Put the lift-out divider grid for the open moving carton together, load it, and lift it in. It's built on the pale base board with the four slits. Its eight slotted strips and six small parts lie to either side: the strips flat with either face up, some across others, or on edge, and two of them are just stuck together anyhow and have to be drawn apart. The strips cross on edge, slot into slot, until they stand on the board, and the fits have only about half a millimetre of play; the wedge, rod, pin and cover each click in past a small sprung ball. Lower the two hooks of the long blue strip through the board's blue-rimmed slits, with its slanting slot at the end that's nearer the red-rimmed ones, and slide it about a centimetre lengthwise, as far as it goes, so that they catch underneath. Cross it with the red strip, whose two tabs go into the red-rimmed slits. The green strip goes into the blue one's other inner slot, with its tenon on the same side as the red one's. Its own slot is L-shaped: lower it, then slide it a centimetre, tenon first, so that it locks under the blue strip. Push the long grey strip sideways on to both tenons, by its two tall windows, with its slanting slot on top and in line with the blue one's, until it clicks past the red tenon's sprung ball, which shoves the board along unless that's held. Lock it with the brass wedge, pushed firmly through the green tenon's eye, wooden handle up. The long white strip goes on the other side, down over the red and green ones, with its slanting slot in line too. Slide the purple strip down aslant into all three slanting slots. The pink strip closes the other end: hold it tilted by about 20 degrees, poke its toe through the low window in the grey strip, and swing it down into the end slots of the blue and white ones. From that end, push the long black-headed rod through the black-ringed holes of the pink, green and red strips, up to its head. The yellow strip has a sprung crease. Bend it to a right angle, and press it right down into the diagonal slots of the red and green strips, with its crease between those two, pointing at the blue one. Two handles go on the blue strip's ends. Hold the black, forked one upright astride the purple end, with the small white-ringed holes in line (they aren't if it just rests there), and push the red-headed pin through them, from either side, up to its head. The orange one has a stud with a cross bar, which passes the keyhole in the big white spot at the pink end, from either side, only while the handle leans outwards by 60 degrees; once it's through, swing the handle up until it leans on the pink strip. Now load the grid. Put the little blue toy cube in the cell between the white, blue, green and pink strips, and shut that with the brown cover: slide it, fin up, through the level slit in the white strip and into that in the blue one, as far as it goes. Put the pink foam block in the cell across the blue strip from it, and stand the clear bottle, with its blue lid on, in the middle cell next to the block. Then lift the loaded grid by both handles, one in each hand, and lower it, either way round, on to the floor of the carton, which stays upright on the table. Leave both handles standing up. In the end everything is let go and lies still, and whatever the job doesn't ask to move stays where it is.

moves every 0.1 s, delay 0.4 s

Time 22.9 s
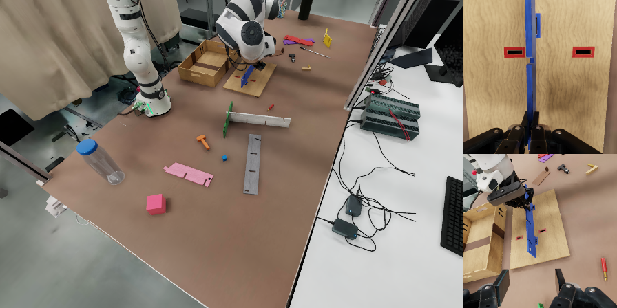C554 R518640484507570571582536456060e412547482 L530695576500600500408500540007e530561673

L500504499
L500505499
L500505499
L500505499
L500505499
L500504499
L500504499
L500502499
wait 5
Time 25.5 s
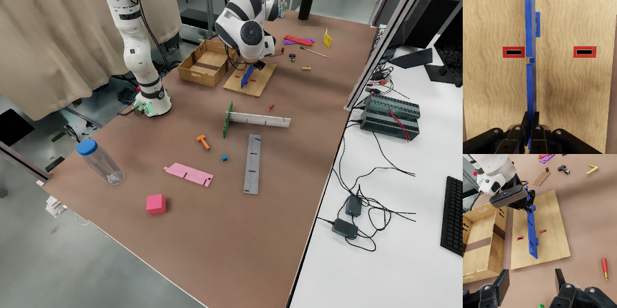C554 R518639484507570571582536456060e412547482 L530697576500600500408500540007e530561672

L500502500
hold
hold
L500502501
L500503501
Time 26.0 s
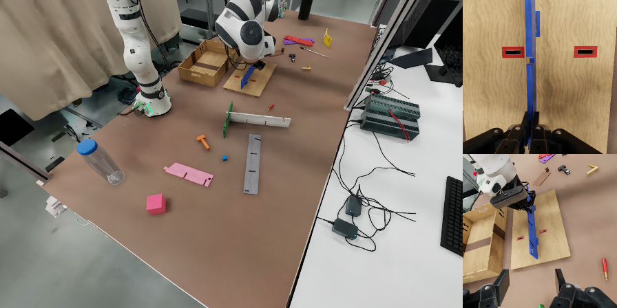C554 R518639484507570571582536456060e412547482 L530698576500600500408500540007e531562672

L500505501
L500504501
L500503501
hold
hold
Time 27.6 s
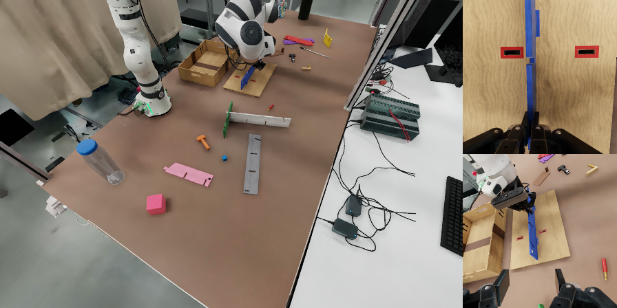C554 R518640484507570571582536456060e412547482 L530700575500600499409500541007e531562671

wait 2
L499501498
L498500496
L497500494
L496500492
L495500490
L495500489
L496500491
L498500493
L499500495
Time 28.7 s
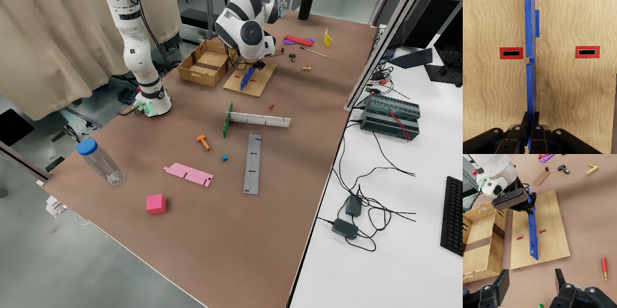C554 R518640484507570571582536456060e412547482 L530700575500600499409500541007e531563670

L500500497
L500500497
L500500497
L500500498
hold
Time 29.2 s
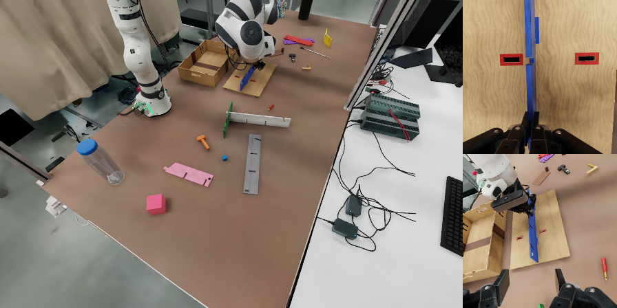C554 R518640484507570571582536456060e412547482 L529700573500600499409501541007e531564669

hold
hold
hold
hold
hold
hold
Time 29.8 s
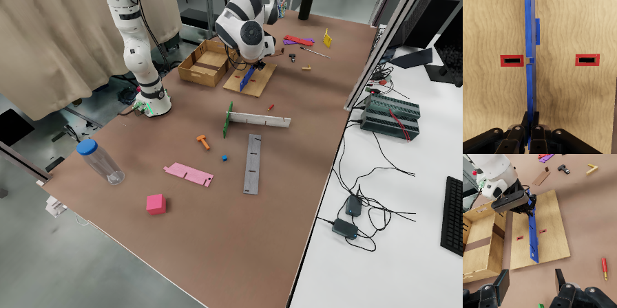C554 R518640484507570571582536456060e412547482 L529700572500600499409500541007e531564669

L500500500500500500519
L500500500500500500519
L500500500500500500519
L499500501500500500510
hold
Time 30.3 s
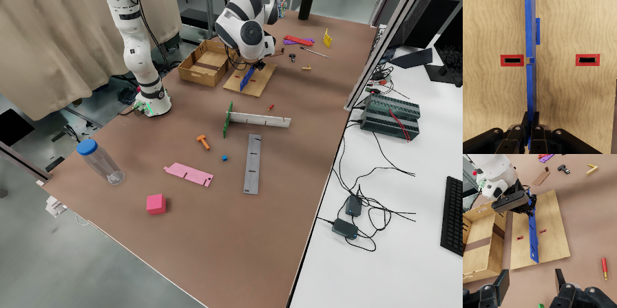C554 R518640484507570571582536456060e412547482 L529700572500600500409500541007e531564669

L500499502
L500499502
L499499502
L499499502
L500499502
L499499502
L500482502
L500465502
L505456522500495500540
L509452543500489501540
L521458566500483501540
L531466581501478501540
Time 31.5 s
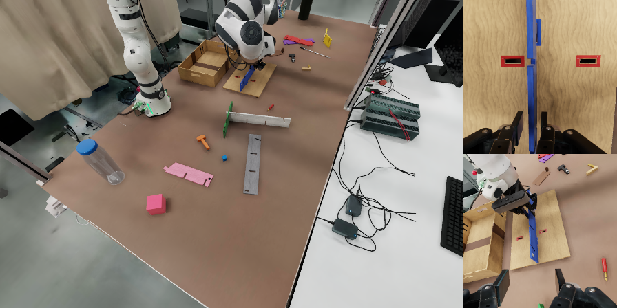C554 R518640484507570571582536456060e412547482 L529699572500600500409500541026e530563671

L540473588500476500533
L543477587499476500523
L547481583498477500514
L550483578497478499505
L554486572497479499500
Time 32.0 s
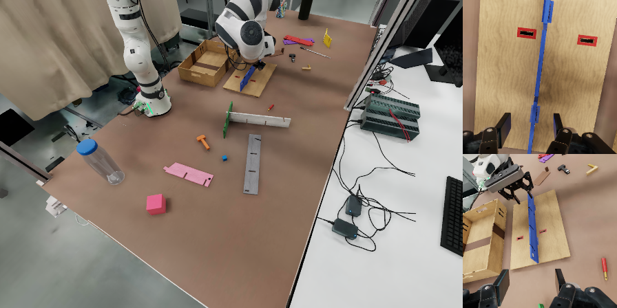C554 R518640484507570571582536456060e412547482 L535686586500600501403500525061e526553684

L557488568496480499500
L560490563496481500500
L562492559496481500500
L563495556496482500500
L563497554496482500500
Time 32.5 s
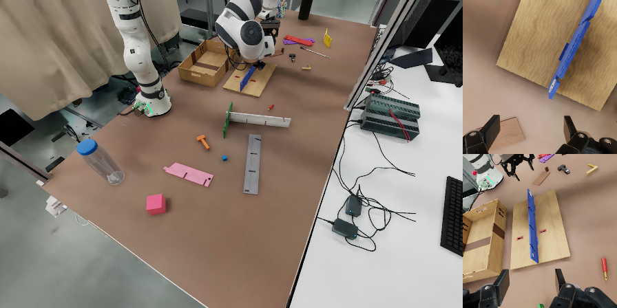C554 R518640484507570571582536456060e412547482 L554681615500600504400500496080e519545702

L563499553496482500500
L563501552496483499500
L564503553496483499500
L564505554497483499500
L566509553498482498500
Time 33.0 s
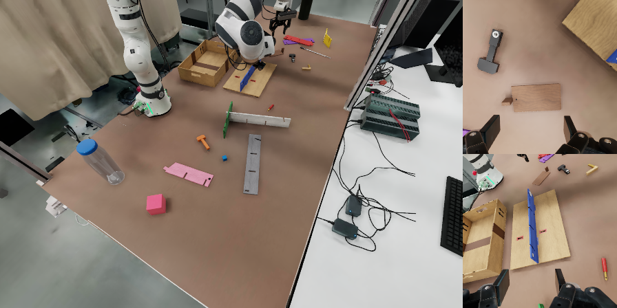C554 R518640484507570571582536456060e412547482 L581679641499600503406501467080e517543711

L569512551498481498500
L574516545498480499500
L578519541499479499500
L583525532499476499500
L586530525500474499500
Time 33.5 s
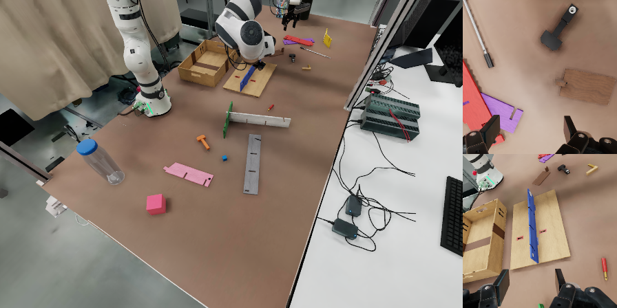C554 R518640484507570571582536456060e412547482 L601680661499600501416500446080e522544713

L576540512500480499500
L566547501500488499500
L545539495499494499500
L529527493499497499500
L518513495
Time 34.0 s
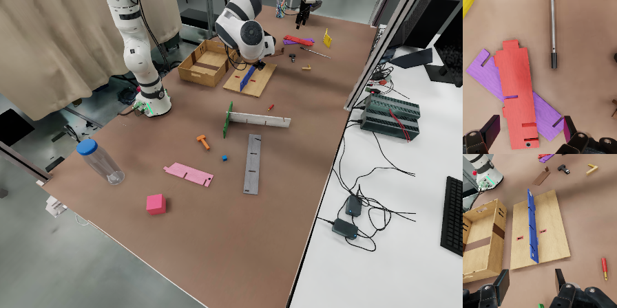C554 R518640484507570571582536456060e412547482 L626685678500600501435501424080e537547711

L513503496498498499500
L510498497498498498500
L508498497498498499500
L506500498
L504502500
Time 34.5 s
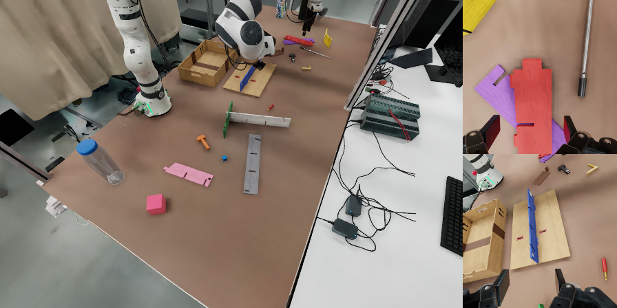C554 R518640484507570571582536456060e412547482 L638697678499600502440501420080e552555705

L502503500
L501503500
L500502500
hold
hold
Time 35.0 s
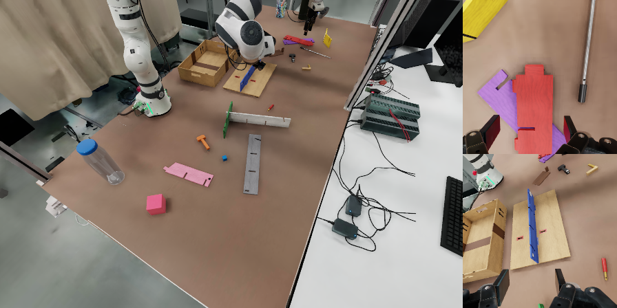C554 R518640484507570571582536456060e412547482 L640696678500600501442501418080e552555705

hold
hold
L500516500
L500533500
L500542501
L499545501
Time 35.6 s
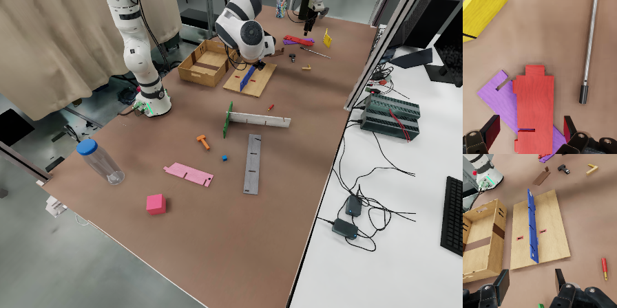C554 R518640484507570571582536456060e412547482 L640696678500600501442501418080e553556705

L500537500
L501528498
L502517497
L502511497
L501505497
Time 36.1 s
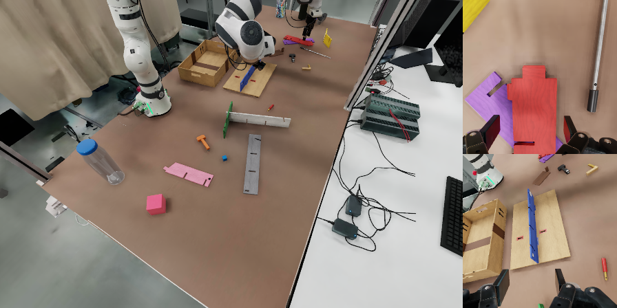C554 R518640484507570571582536456060e412547482 L640707678500600501442501419080e559559703

L500502497
L500501497
L499500497
L499500497
L499500498
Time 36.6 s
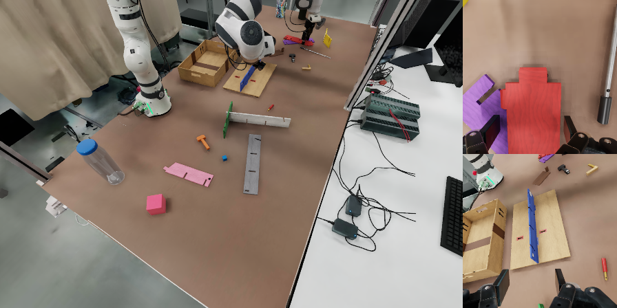C554 R518640484507570571582536456060e412547482 L640714678500600501442501419080e563563701

hold
hold
hold
hold
R501500503491497502472 L500500500500500500460
R501500506483494503472 L500500500500500500460
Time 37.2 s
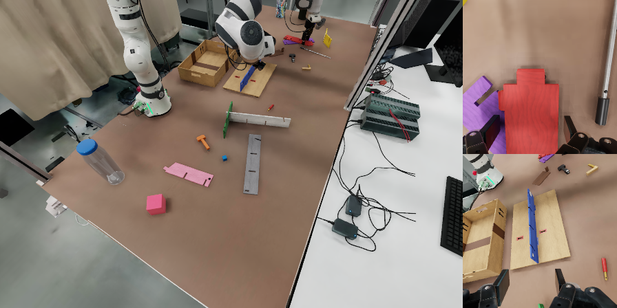C554 R518640484507570571582536456060e412547482 L640714678500600501442501419080e563563702

R502498512476491505474 L500490500500500500460
R504495518473490505483 L500480500500500500460
R506493527472489504492 L492468493500505504460
R508494534473489503500 L485457487501510507460
R510494550475488502500 L471449472502516512460
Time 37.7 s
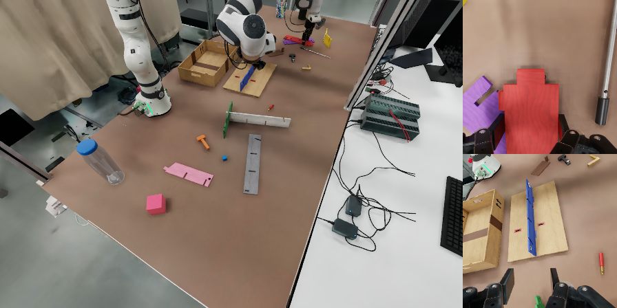C554 R518641484503577564584532457044e411547483 L641714678500600501442501419065e563563702

R512494562476487501500 L461445461502520515490
R514494572479488499500 L452447451502521516490
R515494576482489498500 L448451447502521515490
R517496576485491497500 L445456445501519514490
R520498575486492497500 L444460444501518514490
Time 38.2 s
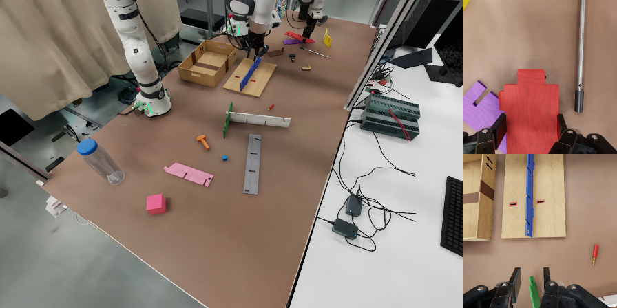C554 R520638501492595530592519466032e409546488 L636702670492600500432495427063e558559702

R522500575487493496500 L443463445501516513490
R524502576488493495500 L444464445500516513490
R525503577489494494500 L445465446500515512490
R527503578489494493500 L446465446500515512490
R529504579490495491500 L446466446500514512490
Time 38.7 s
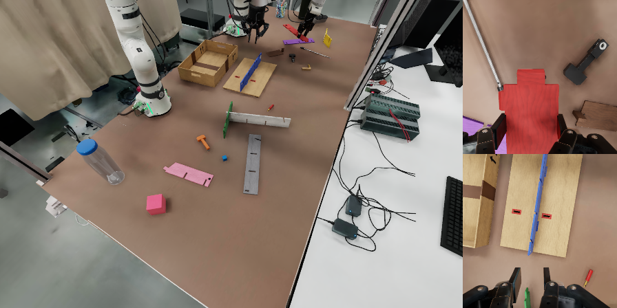C554 R523634530494599512597508478032e411547496 L619689648477597503419482445063e551556700

R531505580490496489500 L447467445500514512490
R533508577490498483500 L447470444499514512490
R534510573490499479500 L448473444499514513490
R531511559492502475500 L449475443498514513490
R527511545494504473500 L449476442498514514490
